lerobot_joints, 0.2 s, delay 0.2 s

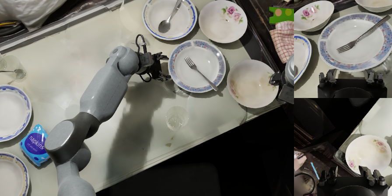R joints 73 33 -123 110 -9 12 -66, 444 -378 235, 15 -25 -96, 52 85 -14, 57. L joints 7 -76 39 -43 -10 5 46, 625 -37 31, 20 -64 -75, -98 -9 -18, 69. Camera 137 96 1249, 29 -2 -96, -8 -100 0
{"right_j1.pos": 73.0, "right_j2.pos": 33.0, "right_j3.pos": -123.3, "right_j4.pos": 109.8, "right_j5.pos": -8.9, "right_j6.pos": 11.6, "right_j7.pos": -65.5, "right_grip.pos": 64, "left_j1.pos": 6.8, "left_j2.pos": -75.6, "left_j3.pos": 39.1, "left_j4.pos": -42.5, "left_j5.pos": -9.9, "left_j6.pos": 5.2, "left_j7.pos": 46.3, "left_grip.pos": 77}

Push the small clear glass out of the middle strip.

{"right_j1.pos": 73.0, "right_j2.pos": 33.0, "right_j3.pos": -123.3, "right_j4.pos": 109.8, "right_j5.pos": -8.9, "right_j6.pos": 11.6, "right_j7.pos": -65.5, "right_grip.pos": 62, "left_j1.pos": 6.6, "left_j2.pos": -75.2, "left_j3.pos": 39.2, "left_j4.pos": -41.8, "left_j5.pos": -9.8, "left_j6.pos": 4.3, "left_j7.pos": 46.8, "left_grip.pos": 78}
